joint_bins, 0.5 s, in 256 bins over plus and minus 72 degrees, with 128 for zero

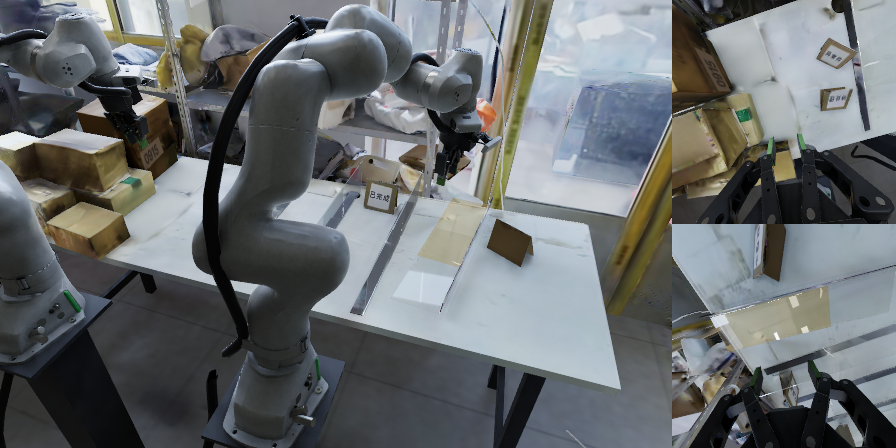R joints 6 31 -31 -94 18 120 78, 634 -540 174, 0 0 -100, -95 31 0, 75. L joints -30 -35 31 -153 21 133 -4, 420 307 263, 21 -3 -98, -18 -98 0, 40. Camera -494 -577 775, 78 25 -57, 31 -95 0

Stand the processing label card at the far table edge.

108 139 126 137 135 127 123 219 128 128 128 128 128 128 128 118
